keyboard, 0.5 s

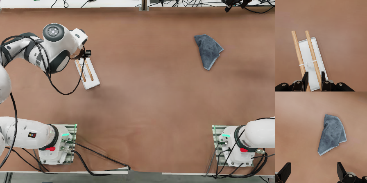R 450 625 624, -10 99 -1, 94 10 34, 89. L -318 792 465, -8 95 29, 99 4 13, 28. Camera 1029, -1 95 32, 100 1 0

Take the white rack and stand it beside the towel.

L> a30 f69 s8 k1 q14 l2 z12
